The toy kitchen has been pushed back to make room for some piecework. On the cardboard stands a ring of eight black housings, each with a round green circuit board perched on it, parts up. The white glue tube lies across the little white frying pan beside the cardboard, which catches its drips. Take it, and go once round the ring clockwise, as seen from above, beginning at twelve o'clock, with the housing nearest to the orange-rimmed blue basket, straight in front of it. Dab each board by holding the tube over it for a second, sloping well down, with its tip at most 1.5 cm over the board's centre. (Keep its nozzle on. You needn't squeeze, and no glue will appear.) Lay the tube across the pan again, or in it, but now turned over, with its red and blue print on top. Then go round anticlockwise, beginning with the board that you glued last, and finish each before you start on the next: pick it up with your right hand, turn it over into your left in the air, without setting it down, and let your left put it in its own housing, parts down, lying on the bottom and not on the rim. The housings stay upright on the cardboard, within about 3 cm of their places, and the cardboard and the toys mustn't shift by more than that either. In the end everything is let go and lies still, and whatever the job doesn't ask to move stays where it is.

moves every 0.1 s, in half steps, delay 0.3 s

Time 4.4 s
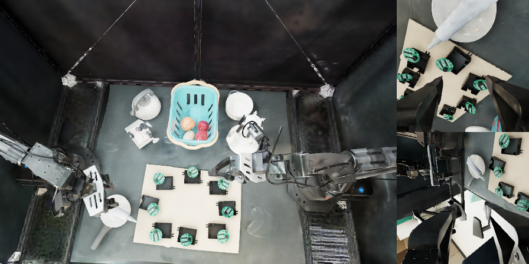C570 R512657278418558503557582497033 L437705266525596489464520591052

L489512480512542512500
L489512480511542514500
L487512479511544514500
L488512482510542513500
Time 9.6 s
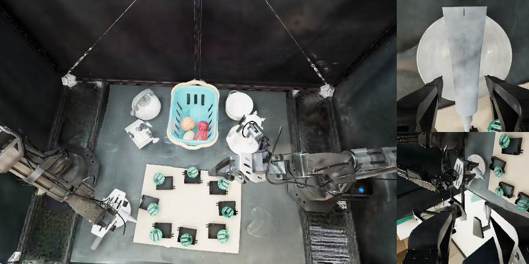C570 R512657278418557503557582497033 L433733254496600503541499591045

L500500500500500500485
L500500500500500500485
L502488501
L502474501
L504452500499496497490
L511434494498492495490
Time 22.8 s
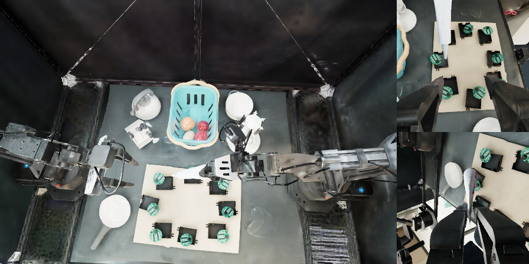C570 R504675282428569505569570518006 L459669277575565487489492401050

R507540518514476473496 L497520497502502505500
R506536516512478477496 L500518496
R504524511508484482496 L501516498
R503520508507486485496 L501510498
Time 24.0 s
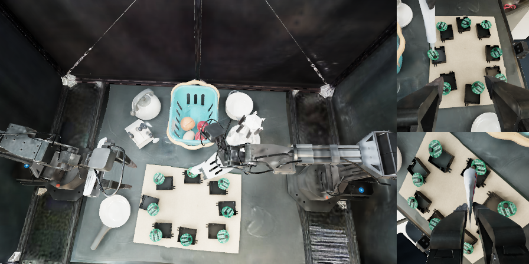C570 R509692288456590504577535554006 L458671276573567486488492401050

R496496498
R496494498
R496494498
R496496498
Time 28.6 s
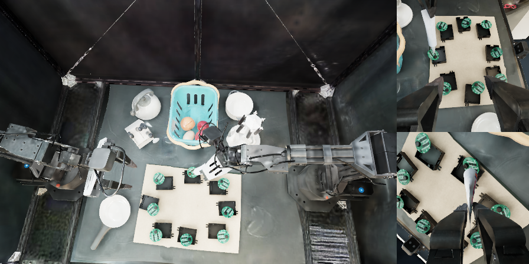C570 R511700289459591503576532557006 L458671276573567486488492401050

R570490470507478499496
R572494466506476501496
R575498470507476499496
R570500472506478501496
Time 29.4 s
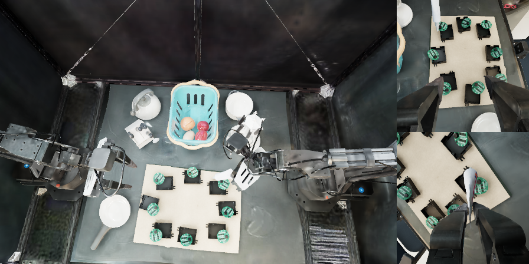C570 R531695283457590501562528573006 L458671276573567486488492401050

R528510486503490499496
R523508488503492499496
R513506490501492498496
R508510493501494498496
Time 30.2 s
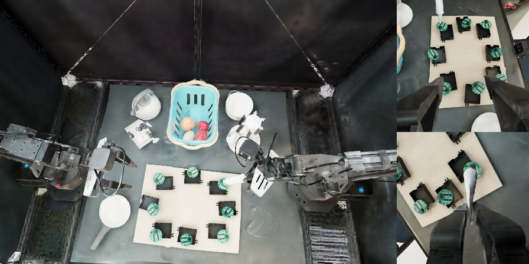C570 R540697280457590500555526580006 L458671276573567486488492401050

R500510496
R498508495
R500506496
R499506493
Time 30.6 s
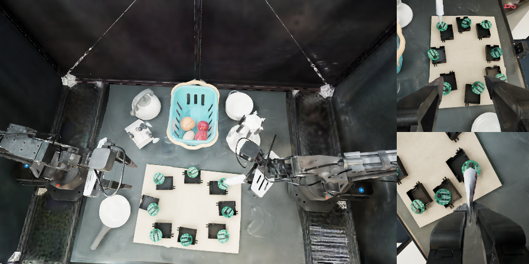C570 R541699280457590500554525580006 L458671276573567486488492401050

R501506494
R500506496
R500506496
R499504497
hold
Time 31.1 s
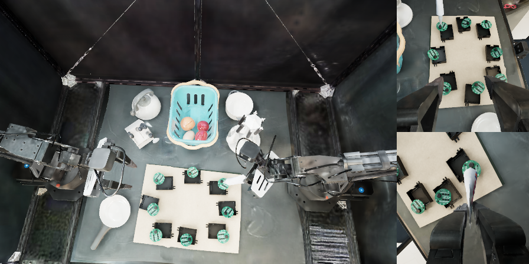C570 R541699280457590500554525580006 L458671276573567486488492401050

hold
hold
hold
hold
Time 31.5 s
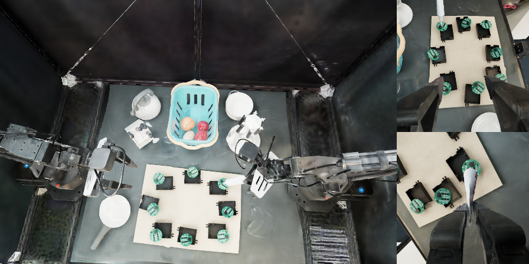C570 R541699280458591500554525581006 L458671276573567486488492401050

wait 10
R501494498
R501488498500498500496
R501482487502490501496
R500476476505482504496
R501480459506470505496
R503484449506462505496
R506490443507460503496
R506492442509458504496
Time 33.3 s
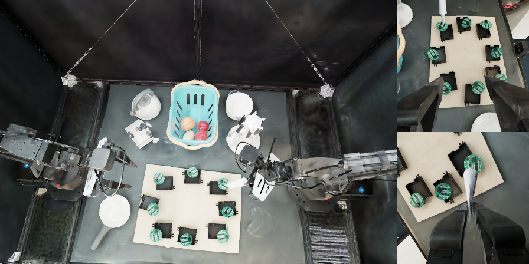C570 R542699277459591498549523584006 L458671276573567486488492401050

R506494442507460503496
R504494451507466503496
R501496463505474504496
R498498471503478503496
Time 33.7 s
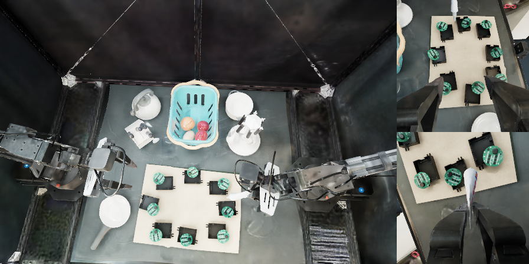C570 R544698267459591492526519594006 L458671276573567486488492401050

R497502477503482503496
R500504480504486502496
R499502487502492501496
R499508493502494501496
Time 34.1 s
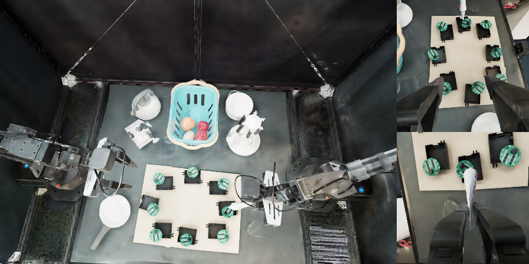C570 R545699260460591489511517598006 L458671276573567486488492401050

R497512497
R501514498
R502514501
R502512501
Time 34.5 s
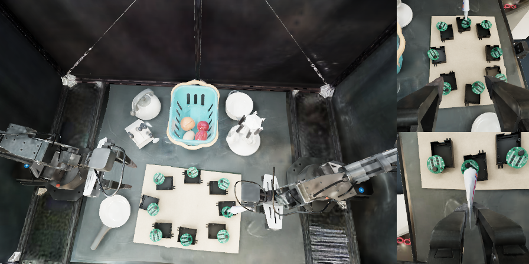C570 R544699258460591487506516598006 L458671276573567486488492401050

R502510501
R502506501
R502504501
R501504503
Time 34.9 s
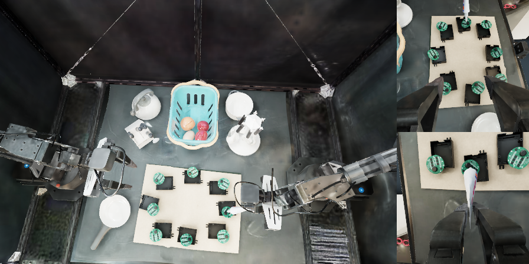C570 R544701258460591487505516599006 L458671276573567486488492401050

hold
hold
hold
hold
hold
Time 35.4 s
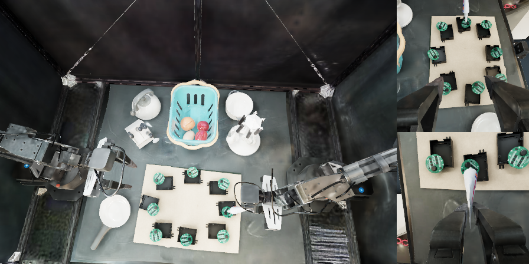C570 R545702258460591488505516599006 L458671276573567486488492401050

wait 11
R498492499
R498484499
R496470489501494503496
R489458480501490503496
R484462458504476506496
R479474440506466507496
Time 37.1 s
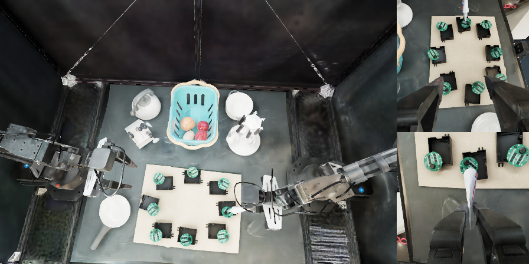C570 R545702258461591488505515599006 L458671276573567486488492401050

R477484433508460506496
R478488436506462505496
R481486445504470506496
R484490453502476505496
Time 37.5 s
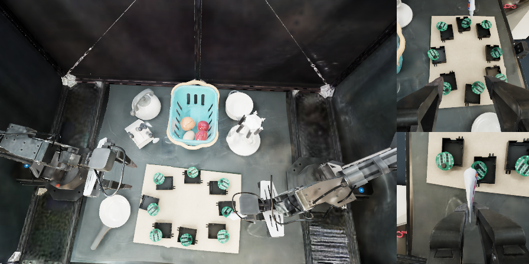C570 R543698252462591486490511599006 L458671276573567486488492401050

R485492460502480505496
R488492464502484505496
R490492469499486506496
R491496476498490505496
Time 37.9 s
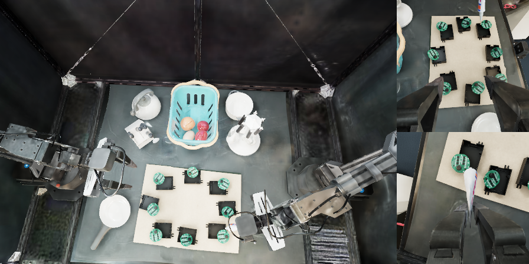C570 R541698244464592483473507596006 L458671276573567486488492401050

R492498483498494504496
R493502486
R496504489
R498504490
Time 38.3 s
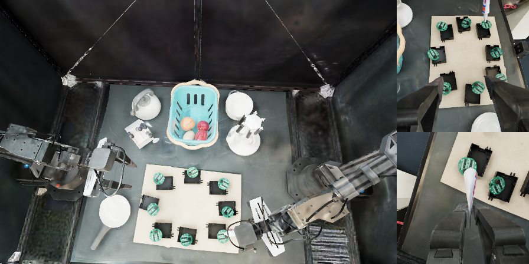C570 R540699241464591482466506594006 L458671276573567486488492401050

R500502491
R502502495
R502498495
R502498495
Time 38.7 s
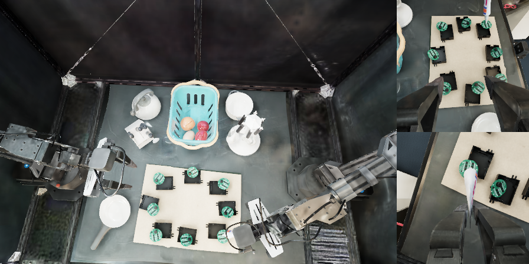C570 R539700240463591481465506594006 L458671276573567486488492401050

R502498495
R502498495
R502498495
hold
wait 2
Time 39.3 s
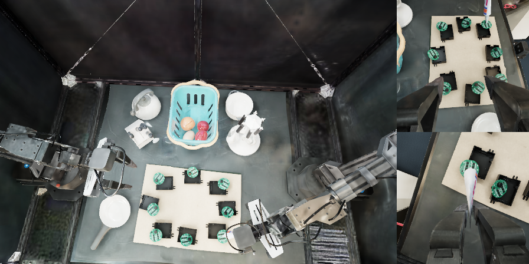C570 R539700239463591481465506593006 L458671276573567486488492401050

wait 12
R497494501
R494490499
R470484498504496502496
R444478493505494504496
R423484492505494504496
R413492494505494502496
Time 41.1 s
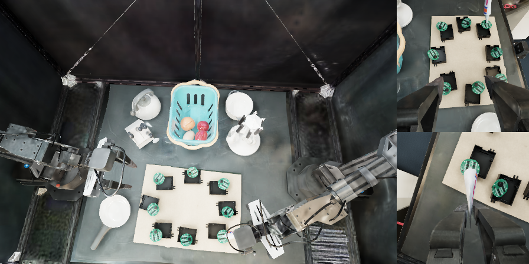C570 R539700239464591481464505593006 L458671276573567486488492401050

R415496495505494502496
R417498496505494504496
R420500497505494504496
R427498496505494504496
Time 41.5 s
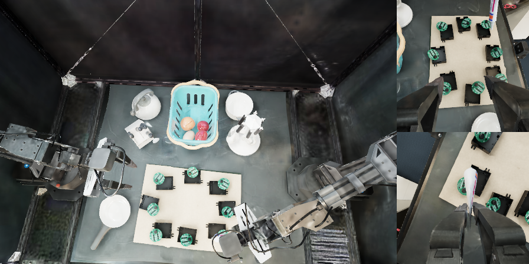C570 R528698237463591482459501591006 L458671276573567486488492401050

R442496498503496503496
R452498500503496503496
R459500504
R463502503
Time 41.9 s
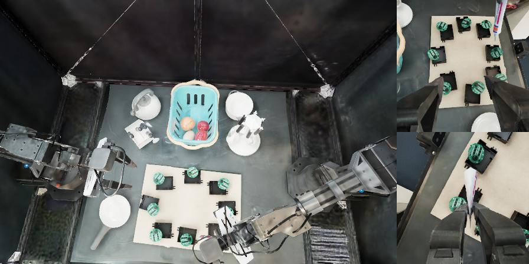C570 R516699235462591483455498589006 L458671276573567486488492401050

R467500505501500503496
R471498502
R478502505
R482504505
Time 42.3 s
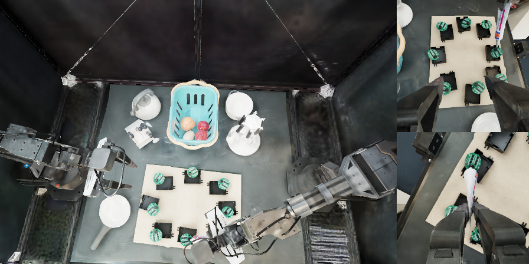C570 R511700235462591484453496588006 L458671276573567486488492401050

R484504506
R489506506
R490504507
R492504507
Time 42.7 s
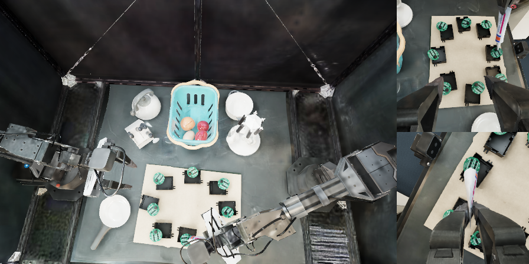C570 R509701234462591484453496588006 L458671276573567486488492401050

R494504508
R496504509
R496502509
R497504507
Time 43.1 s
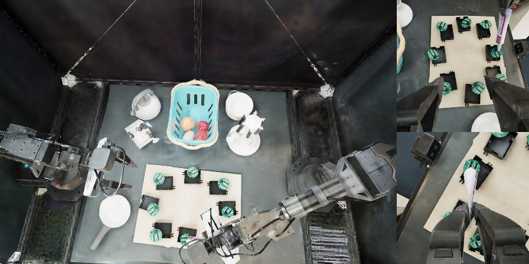C570 R508702234461591484453495588006 L458671276573567486488492401050

R498504504
hold
hold
hold
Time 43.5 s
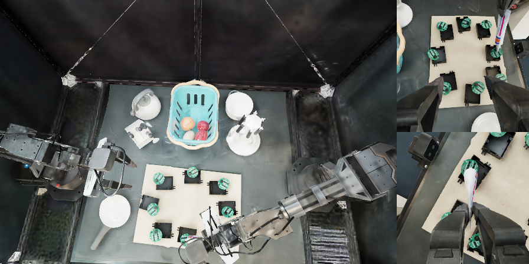C570 R508702235461591484453495588006 L458671276573567486488492401050

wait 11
R500492500
R500488500
R488474501502498501496
R474462499
R447464500505494504496
R426472504506490505496
R435480504505492504496
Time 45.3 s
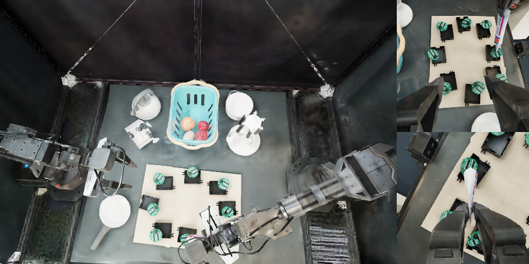C570 R507701235462591485452495588006 L458671276573567486488492401050

R434486506505492504496
R431486502506490505496
R435488504505492504496
R446486502504494506496
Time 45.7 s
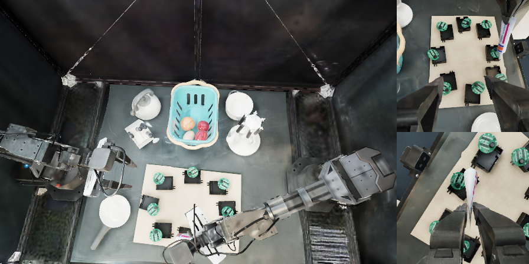C570 R497699236462591486448491585006 L458671276573567486488492401050

R455488502502496505496
R462490501502496505496
R469492501503496503496
R473490501
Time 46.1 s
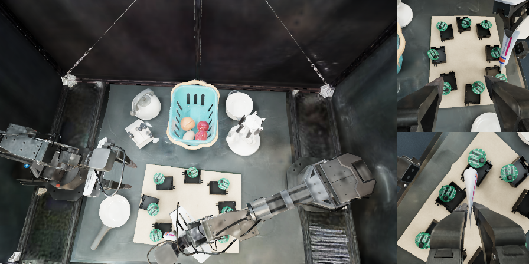C570 R487699237461591488444487582006 L458671276573567486488492401050

R478488501
R485490500
R489496500
R491496500500498504496
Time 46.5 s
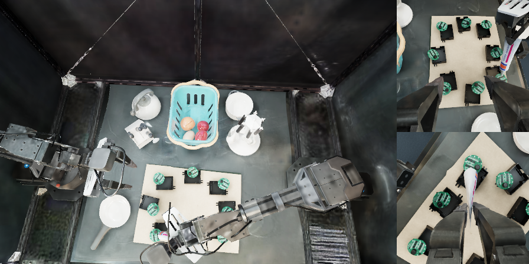C570 R483701237461591488442486580006 L458671276573567486488492401050

R491494500
R496496500
R497496501
hold
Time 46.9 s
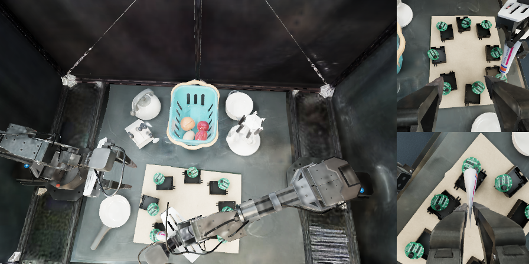C570 R482702237461591488442485580006 L458671276573567486488492401050

R500492500
R499494502
R500494500
R500494500
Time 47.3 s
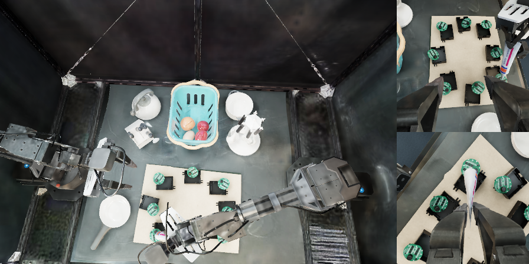C570 R481702237460591488441485580006 L458671276573567486488492401050

R500494500
R500494500
R500494500
R499494502
R498494499
R498494499
R498494499
R498494499
R500496500
R498494499
R498496499
R498496499
R499496502
R500496500
R498496499
R499496502
hold
R498496499
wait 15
R501496503
R500490504
R496484529504496502496
R491480549508494501496
R488482567509494504496
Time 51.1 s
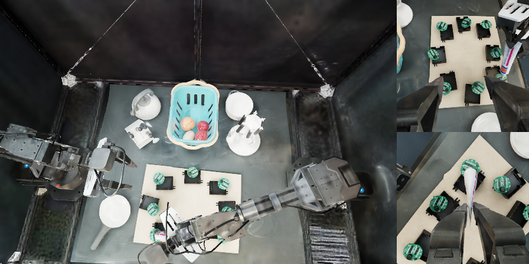C570 R481701237460591488442485580006 L458671276573567486488492401050

R488488567507494503496
R491494559506494501496
R496502544506496501496
R499506532
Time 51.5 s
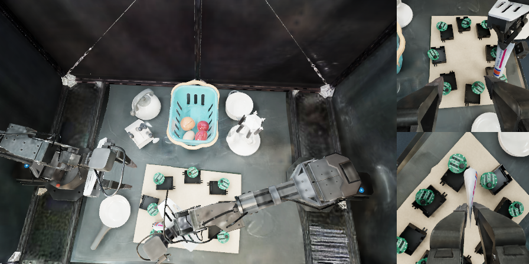C570 R479698246459591491439480576006 L458671276573567486488492401050

R502510525503496499496
R503512523503496497496
R503512523
R505512518503498499496
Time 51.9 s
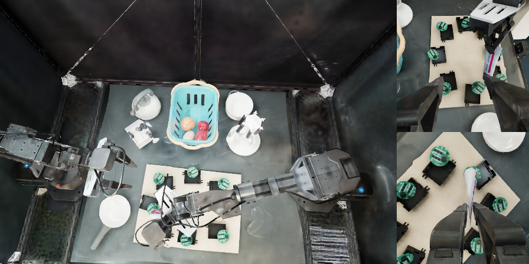C570 R477697254457590493437476574006 L458671276573567486488492401050

R507518510
R507522503
R506520501
R508520501
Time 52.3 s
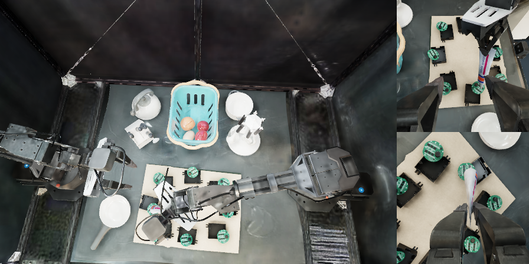C570 R477698257457590493436475573006 L458671276573567486488492401050

R508520501
R508518501
R506514501
R506512501
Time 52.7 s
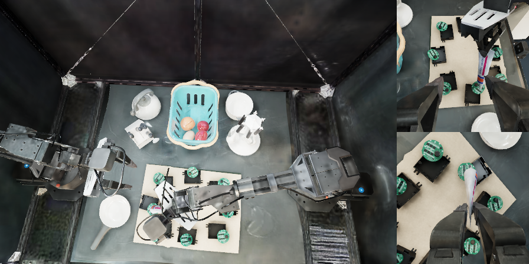C570 R477700257457590493436474572006 L458671276573567486488492401050

R508512501
R506512501
R506510501
R504506502
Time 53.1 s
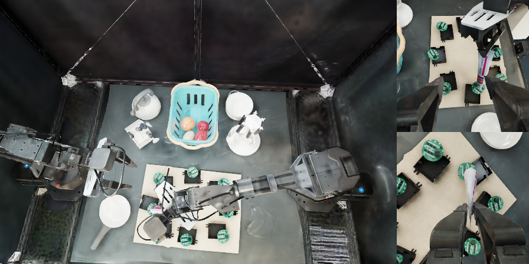C570 R477700257457590493436474572006 L458671276573567486488492401050

R502504501
hold
hold
hold
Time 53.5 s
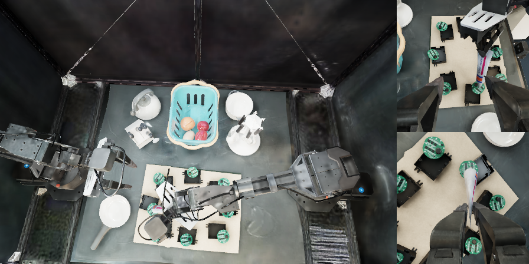C570 R477701257458590494436475572006 L458671276573567486488492401050

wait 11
R500494504
R502488505
R505482533504498500496
R508474561506498501496
R511476579508500501496
R514486585508500501496
R514494576509498500496
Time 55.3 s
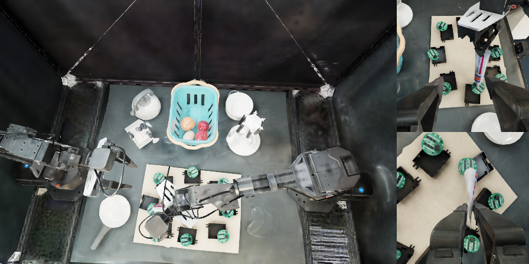C570 R478701260458591494434474571006 L458671276573567486488492401050

R510494557506498501496
R509496543
R508498536504500502496
R507500534
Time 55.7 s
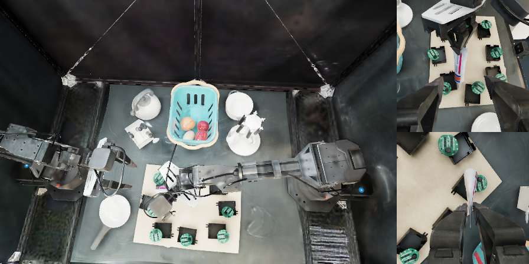C570 R480699274458591499434470569006 L458671276573567486488492401050

R507500527504498500496
R506498525
R504498515
R502502510
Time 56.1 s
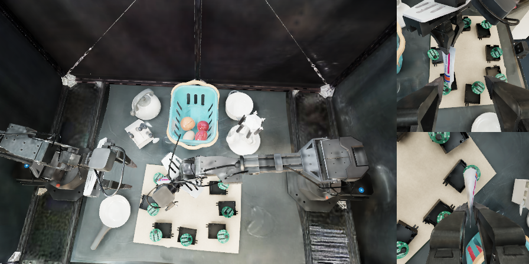C570 R481699281458591500433469568006 L458671276573567486488492401050

R503508508
R502512505
R503510503
R502512501
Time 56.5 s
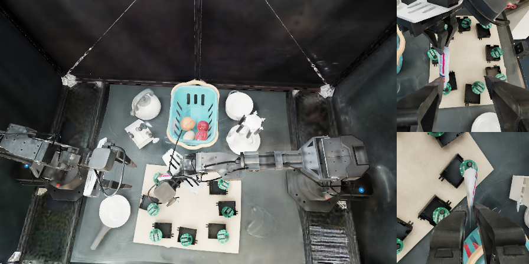C570 R481700283458591501433468567006 L458671276573567486488492401050

R502506501
hold
hold
hold
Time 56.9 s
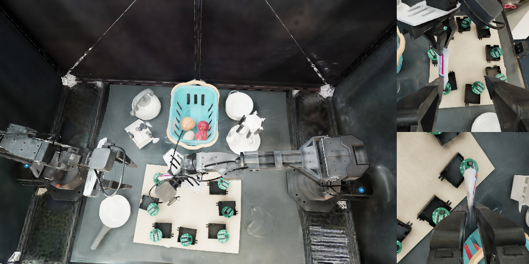C570 R481701284458591501433468567006 L458671276573567486488492401050

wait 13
R500494500
R501486498502498501496
R508468497504492506496
R513452495509486510496
R523442493512478516496
R532440488516472518496
R536438483517468521496
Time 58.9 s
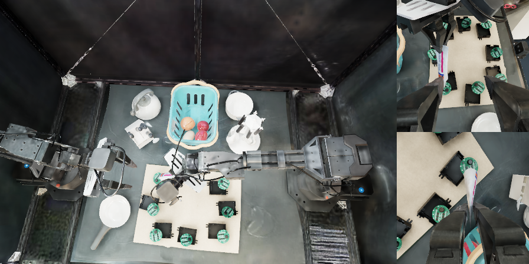C570 R483698284457590501432466565006 L458671276573567486488492401050

R538438480519468522496
R538442480521468521496 L514496502
R536442479521468521496 L528494501502498501500
R533448480520472518496 L555484505504494500500
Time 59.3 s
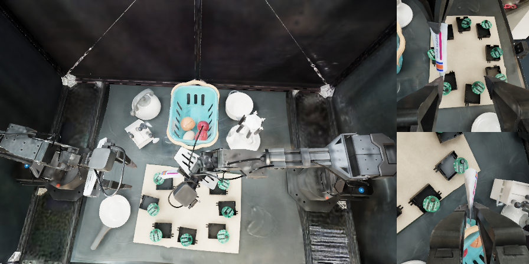C570 R489687284446584502427452549006 L458671276573567486488492401050

R530454483519476517496 L574476507506492496500
R524468486516480514496 L569478507506492496500
R517476486513484510496 L562478508504494495500
R514484489510486507496 L556480507503494497500
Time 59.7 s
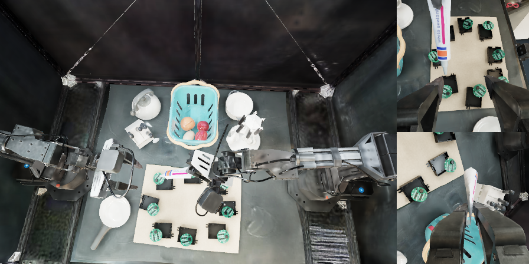C570 R496675282435576502427437528006 L463671276571569488489494401050

R510488487508488506496 L551480509503494497500
R508494488507490503496 L542482508503496497500
R504496486507490503496 L533484508
R501500487505492502496 L527484508502496496500
